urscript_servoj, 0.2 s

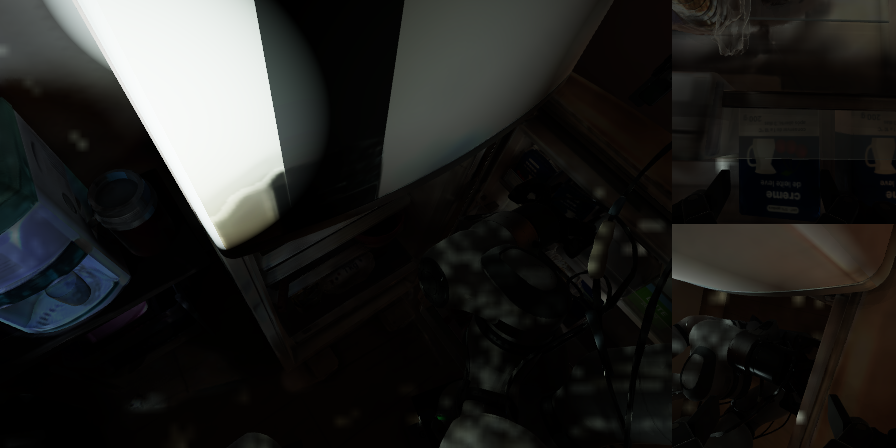R joints 58 -28 -81 -67 12 40 -38, 276 -456 499, -14 64 -75, 42 -65 -63, 89. L joints 27 -36 -89 -117 -135 150 -75, 242 -452 303, 22 -94 -26, 97 23 -1, 78. Camera 16 62 906, 46 -16 -87, -33 -95 0
servoj([1.0045, -0.4811, -1.4094, -1.1661, 0.2115, 0.7062, -0.6565]) # right
rq_move(0) # right
servoj([0.4651, -0.6304, -1.5523, -2.0357, -2.3605, 2.6214, -1.3158]) # left
rq_move(33) # left

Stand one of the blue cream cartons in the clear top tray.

servoj([0.4622, -0.6547, -1.5431, -2.0482, -2.4080, 2.6003, -1.2766]) # left
rq_move(43) # left
